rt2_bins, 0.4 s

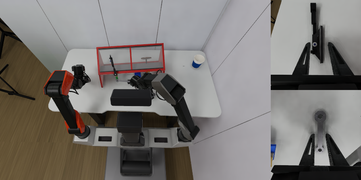R 239 -98 15, 14 -21 -97, -85 -53 -1, 23. L 375 404 29, 66 40 -63, 28 -91 -29, 37. Camera -194 -37 892, 48 3 -87, 4 -100 -2

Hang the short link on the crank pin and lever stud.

0 128 128 127 129 128 128 205 128 128 128 128 128 128 161
